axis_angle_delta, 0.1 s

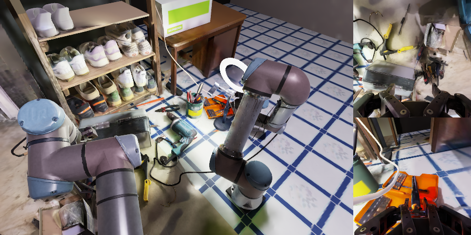R 522 -598 43, 76 9 -64, 0 -99 -13, 36. L 378 320 414, 46 0 -89, 0 100 0, 87. Camera -133 232 961, 58 -37 -72, -54 -84 0

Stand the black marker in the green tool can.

right position: 0.8 0.1 -0.6; rotation: 0.47 -0.02 -0.88 0.1; gripper: 3.6
